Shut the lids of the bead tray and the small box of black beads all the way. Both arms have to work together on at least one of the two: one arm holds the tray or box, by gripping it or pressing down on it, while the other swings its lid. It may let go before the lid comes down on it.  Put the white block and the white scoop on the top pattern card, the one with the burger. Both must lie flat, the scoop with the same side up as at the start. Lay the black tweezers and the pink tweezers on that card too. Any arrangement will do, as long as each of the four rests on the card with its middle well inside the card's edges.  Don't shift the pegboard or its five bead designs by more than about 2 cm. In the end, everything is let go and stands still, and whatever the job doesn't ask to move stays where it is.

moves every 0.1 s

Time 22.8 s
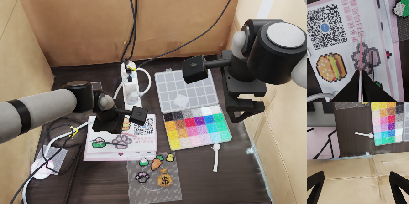C555 R538628337500600497502503600089e592570272 L472698358521598496480500402004e430596295

L479508514500495499497
L477508516500494500497
L487515508
L499521502
L507516499
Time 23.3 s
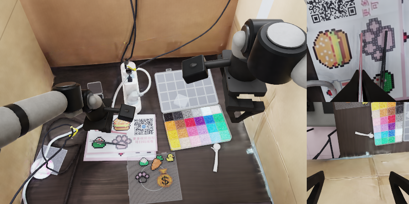C555 R538628337500600497502503600089e592570272 L465704361522598496486499401004e430601295

L506508499
L503502503
L502501504502501500517
L502500504502501500517
L503499503502501499514
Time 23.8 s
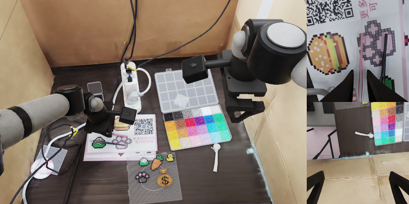C555 R538628337500600497502503600089e592570272 L465706361522597495486499401018e431602295

L503499503
L502495503
L502491503
L502480502
L500470502
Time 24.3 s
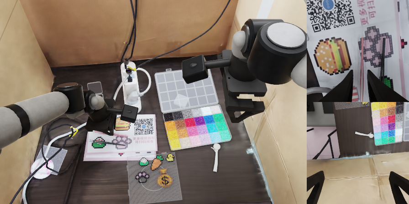C555 R538628337500600497502503600089e592570272 L467701361523597496484500401019e430600295

L498477503
L496491502
L498501498
L499503497
L499501498
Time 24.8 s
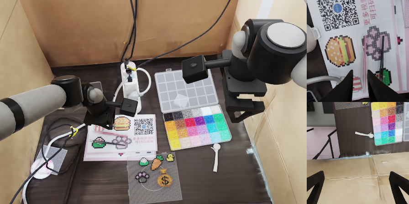C555 R538628337500600497502503600089e592570272 L467697363523597498484501401019e429597294

L499501498
hold
hold
hold
hold
L508499500501504501500
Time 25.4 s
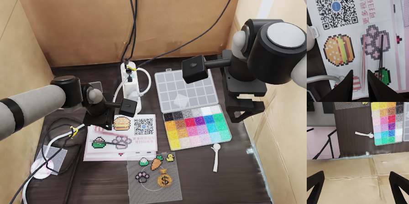C555 R538628337500600497502503600089e592570272 L466697362523597497484501401019e429597295

L515498501503508502500
L528496503506514503500
L540493506509519503500
L545491507510521503500
L543492506510520503500
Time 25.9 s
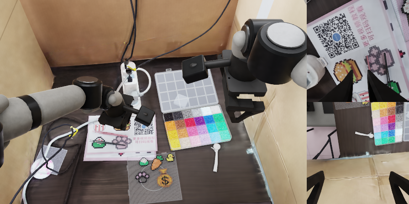C555 R538628337500600497502503600089e592570272 L479696362516599501461508408019e434596297

L541492506510520503500
L541492505510520503500
L542493503509520503500
L542493502509521503500
L541494500509521503500
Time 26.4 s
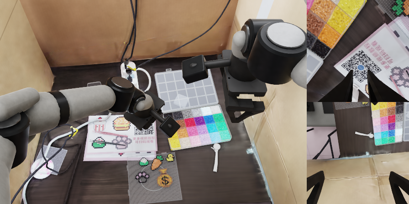C555 R538628337500600497502503600089e592570272 L497694363511599511432516428019e443595300

L540495498510520503500
L539496496510520503500
L539496494509520503500
L541496491509521503500
L540496489509521503500
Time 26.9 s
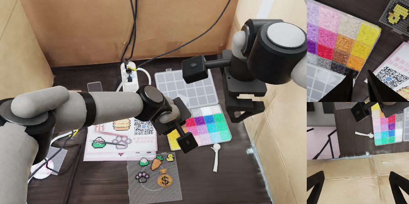C555 R538628337500600497502503600089e592570272 L512694360509597522412518456019e452594302

L538498486509520503500
L538498485509520503500
L537499483509521503500
L537499483509521503500
L536499482509520503500
